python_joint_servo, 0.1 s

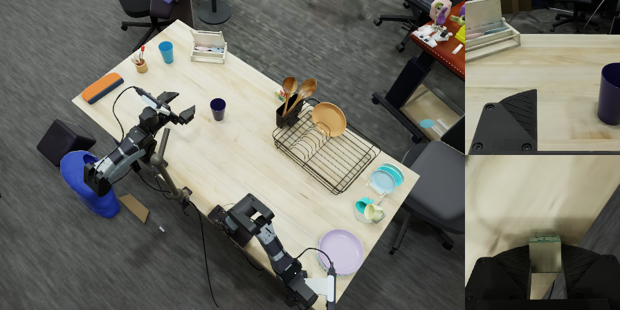R joints -98 100 57 -28 -16 -39, -4 -621 13, 23 -35 -91, -83 -55 0, 27. L joints 0 1 1 -4 -1 0, 264 248 167, 100 1 -7, 1 -100 0, 93. Camera -293 -510 1416, 35 30 -89, 65 -76 0
right.servo_j([-1.712, 1.744, 0.993, -0.482, -0.282, -0.686])
right.gripper.move(0.027)
left.servo_j([-0.003, 0.017, 0.026, -0.069, -0.016, -0.005])
left.gripper.move(0.093)

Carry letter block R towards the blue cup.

right.servo_j([-1.714, 1.661, 1.129, -0.719, -0.289, -0.685])
right.gripper.move(0.000)
